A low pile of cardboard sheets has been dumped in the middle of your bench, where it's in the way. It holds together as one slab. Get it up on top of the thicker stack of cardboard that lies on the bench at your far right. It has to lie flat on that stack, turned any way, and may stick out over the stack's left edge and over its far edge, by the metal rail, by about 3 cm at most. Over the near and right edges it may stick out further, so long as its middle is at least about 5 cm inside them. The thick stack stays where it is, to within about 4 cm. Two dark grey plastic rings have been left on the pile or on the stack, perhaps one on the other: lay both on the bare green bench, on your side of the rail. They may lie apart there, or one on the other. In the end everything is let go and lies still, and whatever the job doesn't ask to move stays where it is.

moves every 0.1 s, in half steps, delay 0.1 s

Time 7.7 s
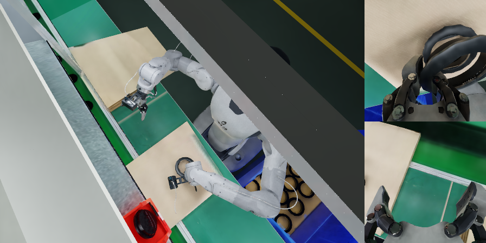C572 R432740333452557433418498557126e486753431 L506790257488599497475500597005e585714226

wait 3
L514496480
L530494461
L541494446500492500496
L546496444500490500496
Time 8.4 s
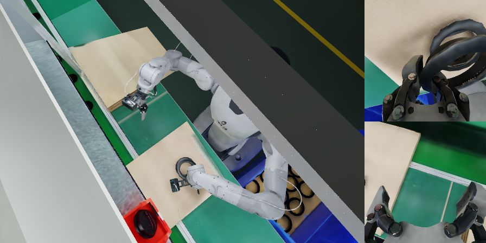C572 R432740333452557433418498557126e486753431 L509790253487599497474499597005e590714225

L549496443500490500496
L532498464500492500496
L531500464500492500496
L540500453500490500496e545486495
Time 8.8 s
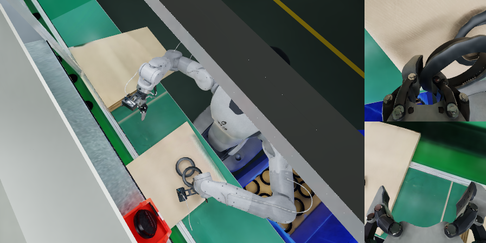C572 R432740333452557433418498557126e486753431 L517789244487599497469499595005e599713222

L548500441500486500496e555486495
L533498458498490499496
L532500460498490499496
L541500451500488500496
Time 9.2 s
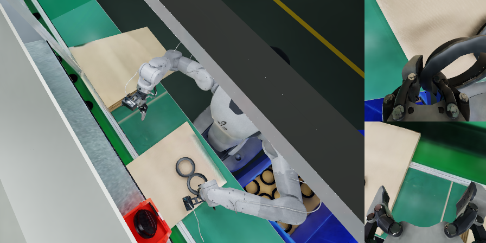C572 R432740333452557433418498557126e486753431 L525789234488599495461500592005e609712221

L548500441500486500496
L534500461500490500496
L534500461500490500496
L541500451500488500496
